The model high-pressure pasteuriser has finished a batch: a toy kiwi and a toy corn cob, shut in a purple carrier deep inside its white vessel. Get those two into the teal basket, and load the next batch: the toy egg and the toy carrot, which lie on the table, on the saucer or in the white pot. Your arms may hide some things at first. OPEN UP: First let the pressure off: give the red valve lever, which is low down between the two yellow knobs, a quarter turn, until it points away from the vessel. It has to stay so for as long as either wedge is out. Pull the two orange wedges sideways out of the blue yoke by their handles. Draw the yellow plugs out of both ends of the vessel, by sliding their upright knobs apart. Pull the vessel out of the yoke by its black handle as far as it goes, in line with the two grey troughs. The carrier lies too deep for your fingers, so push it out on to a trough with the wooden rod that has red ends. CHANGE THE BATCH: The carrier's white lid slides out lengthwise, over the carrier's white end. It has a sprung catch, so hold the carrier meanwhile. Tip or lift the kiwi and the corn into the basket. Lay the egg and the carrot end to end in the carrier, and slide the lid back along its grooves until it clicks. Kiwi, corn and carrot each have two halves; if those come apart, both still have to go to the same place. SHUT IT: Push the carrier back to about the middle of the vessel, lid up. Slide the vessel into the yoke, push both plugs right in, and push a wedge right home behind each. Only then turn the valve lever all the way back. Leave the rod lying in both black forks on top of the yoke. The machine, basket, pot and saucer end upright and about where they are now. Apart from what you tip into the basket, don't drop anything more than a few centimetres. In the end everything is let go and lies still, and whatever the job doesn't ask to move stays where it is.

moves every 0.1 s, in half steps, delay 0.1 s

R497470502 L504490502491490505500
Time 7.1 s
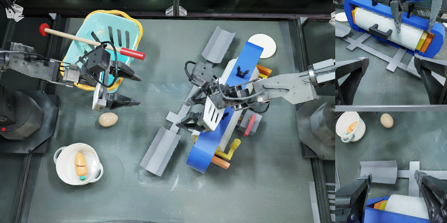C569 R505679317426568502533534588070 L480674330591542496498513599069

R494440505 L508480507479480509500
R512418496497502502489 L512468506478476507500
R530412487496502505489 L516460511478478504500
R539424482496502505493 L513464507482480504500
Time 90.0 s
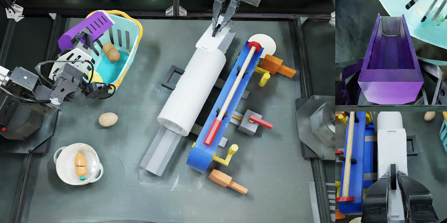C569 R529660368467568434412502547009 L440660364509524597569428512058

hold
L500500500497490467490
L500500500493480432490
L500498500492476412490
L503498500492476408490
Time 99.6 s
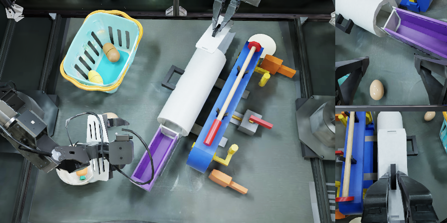C569 R529660368467568434412502547009 L473679299551577539494458590069

L476504521502534526500
L474504522502534526500
L476506521502534526500
L476504521502534526500
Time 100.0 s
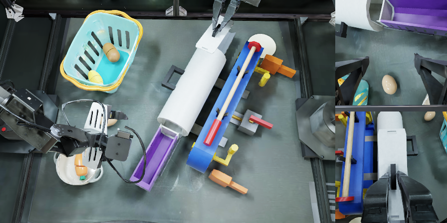C569 R529660368467568434412502547009 L469680303546584531521457588069

L476506521502534526500
L476506521502534526500
L476506521502534526500
L475506520501534527500
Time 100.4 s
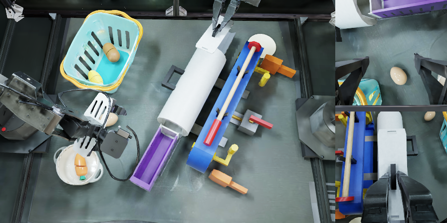C569 R529660368467568434412502547009 L465680307537590523547460579069

L475506520501532527500
L478506520501532527500
L480502520502534526500
L484500518501534524500
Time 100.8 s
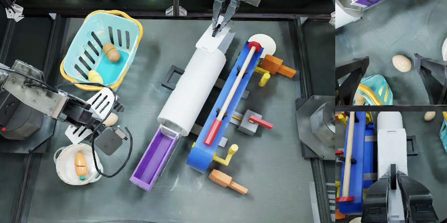C569 R529660368467568434412502547009 L460682312524595519571470563069

L482502516501534524500
L484510518501534524500
L482518519502534526500
L482538522501532527500
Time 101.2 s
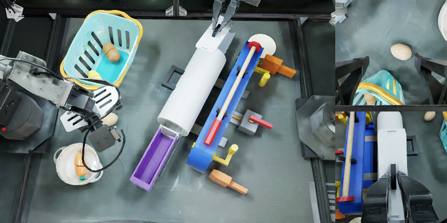C569 R529660368467568434412502547009 L457683316514598517586479548069

L480552520501532527500
L487544513499522518500
L485546509501516514500
L486544508501512512500
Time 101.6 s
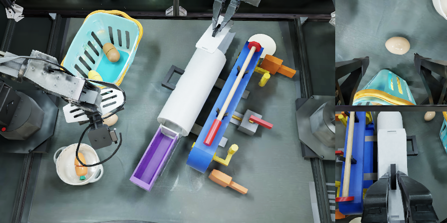C569 R529660368467568434412502547009 L455689319504599516594491532069

L485544507501512512500
L488538507500510510500
L488534504500510510500
L488530504499508508500
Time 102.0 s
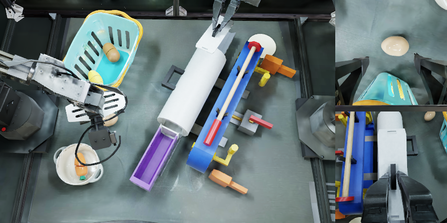C569 R529660368467568434412502547009 L453694321501599517596494527069

L491524502501508507500
L490524503501508507500
L490526503501508507500
L488524501501506507500
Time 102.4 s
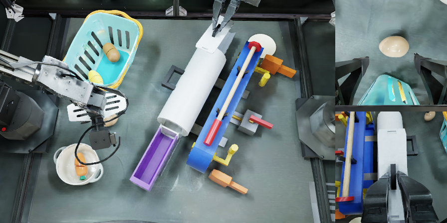C569 R529660368467568434412502547009 L453697322500599517597496523069

L490518500501504507500
L490512497499504506500
L492510496
L493508498
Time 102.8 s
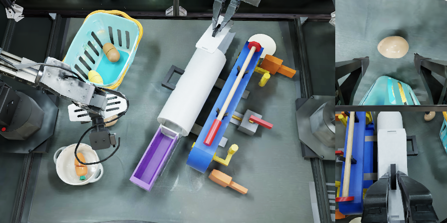C569 R529660368467568434412502547009 L453699322499599517598497522069

L492510496
L496506498
L496504498
L496502498
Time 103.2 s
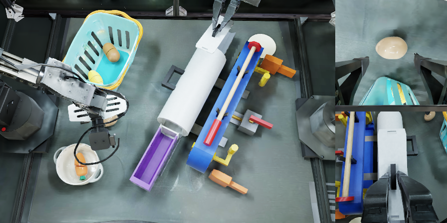C569 R529660368467568434412502547009 L452700322497599517598499521069

hold
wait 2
L500510500500496500500
L498520501500492500500
L497526500500492500500
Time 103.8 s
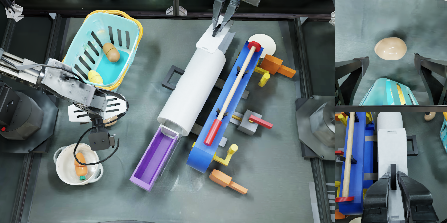C569 R529660368467568434412502547009 L452701322497599517598499521069

L498526501
L498528501
L498528504
L502526503
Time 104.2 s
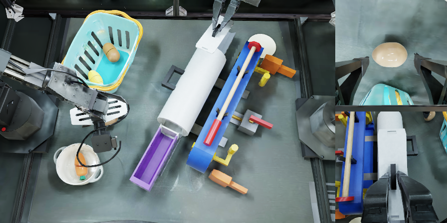C569 R529660368467568434412502547009 L451706321497599516597500523069

L502526503
L502516503
L502508503
hold
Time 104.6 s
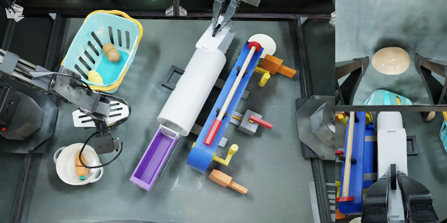C569 R529660368467568434412502547009 L452709322497599516597500523069

hold
L500500503502498499460
L500500503500498500460
L501498502500498500460
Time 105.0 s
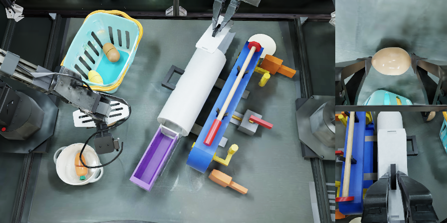C569 R529660368467568434412502547009 L452710322497599517597499524059

L501498502500498500460
L501498502500498500460
hold
hold
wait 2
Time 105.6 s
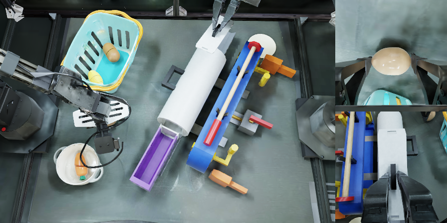C569 R529660368467568434412502547009 L452710322496599517597500524059

hold
hold
L502466496499498498490
L503432498499496498490
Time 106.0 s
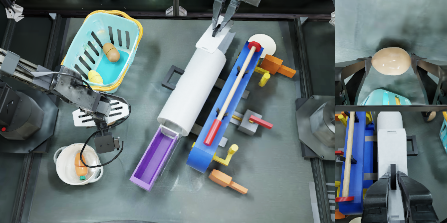C569 R529660368467568434412502547009 L451709322495599517597500525059

L506406498498494497490
L504398499496494498490
L508396497496492498490
L508396497497490500490
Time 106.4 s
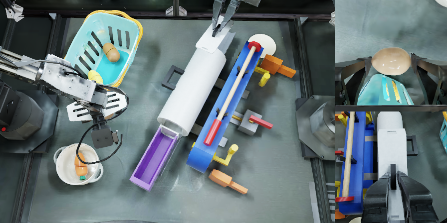C569 R529660368467568434412502547009 L451695322494599515595501530059

L524406476493482501490
L541418458490472503490
L556448441488468501490
L560476433488468501490
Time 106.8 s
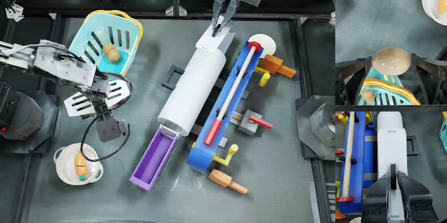C569 R529660368467568434412502547009 L457680317490599509588505547059

L550492441490476503490
L550494441490478503490
L555494437490474503490
L550496441491478502490
